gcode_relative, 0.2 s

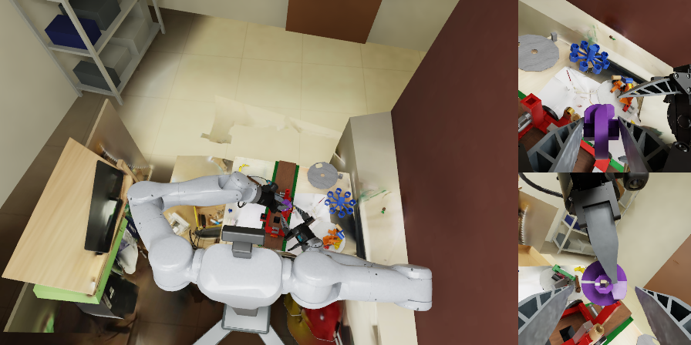R 300 -142 210, 84 54 -12, 51 -69 52, 62. L 327 -123 213, 10 -77 -63, -85 -39 35, 34. Camera -155 -47 1355, 48 3 -88, 10 -99 2

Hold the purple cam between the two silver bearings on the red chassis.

T1 G91 G1 X-1.6 Y-1.3 Z0.4 A0.0 B0.0 C0.0 S62.4
T2 G91 G1 X0.0 Y0.0 Z0.0 A0.0 B0.0 C0.0 S0.0
